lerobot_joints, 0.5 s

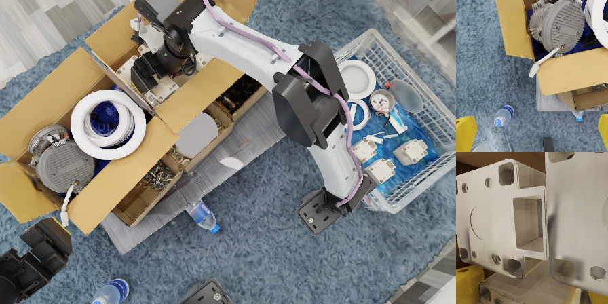R joints 13 129 112 -52 -27 14, 485 -46 349, 20 51 -84, 11 -86 -50, 79. L joints 12 77 99 -84 5 12, 276 275 560, 47 1 -88, -1 -100 -2, 94. Camera 148 -3 996, 15 -11 -98, -61 -79 0
{"right_j1.pos": 12.6, "right_j2.pos": 129.3, "right_j3.pos": 111.6, "right_j4.pos": -52.4, "right_j5.pos": -27.1, "right_j6.pos": 14.1, "right_grip.pos": 83, "left_j1.pos": 12.2, "left_j2.pos": 77.4, "left_j3.pos": 98.5, "left_j4.pos": -83.7, "left_j5.pos": 4.9, "left_j6.pos": 11.5, "left_grip.pos": 100}

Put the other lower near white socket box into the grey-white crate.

{"right_j1.pos": 16.2, "right_j2.pos": 128.5, "right_j3.pos": 116.8, "right_j4.pos": -59.6, "right_j5.pos": -9.4, "right_j6.pos": 13.8, "right_grip.pos": 84, "left_j1.pos": 12.2, "left_j2.pos": 77.4, "left_j3.pos": 98.5, "left_j4.pos": -83.7, "left_j5.pos": 4.9, "left_j6.pos": 11.5, "left_grip.pos": 100}
